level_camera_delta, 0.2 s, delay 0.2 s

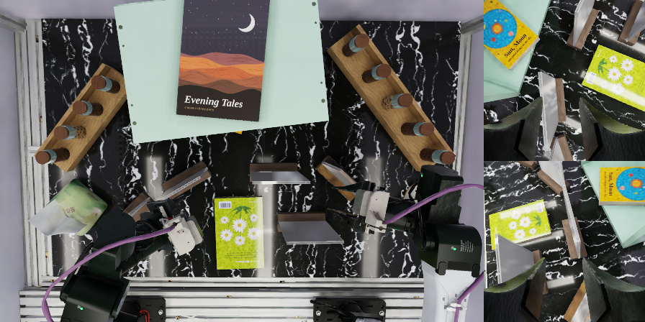R 195 747 -152, -89 43 15, 21 11 97, 42. L -111 741 -168, 70 63 35, 42 4 -91, 42. Camera 1006, 1 100 -10, 100 -1 0

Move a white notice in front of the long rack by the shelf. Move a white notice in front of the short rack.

R452525522510474492501 L440533510491488501499
